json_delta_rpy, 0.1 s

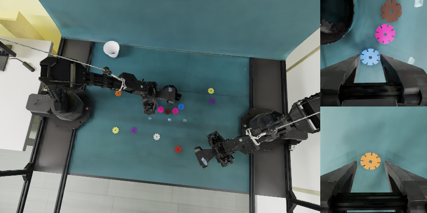R -126 -248 19, 0 0 -100, 86 50 0, 42. L 71 63 28, 1 -21 -98, -100 -3 0, 31. Camera -217 17 1048, 26 2 -97, 11 -99 1

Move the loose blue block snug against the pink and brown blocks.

{"right": {"grip": 0.66}, "left": {"position": {"x": 0.0, "y": -0.5, "z": 0.3}, "grip": 0.42}}
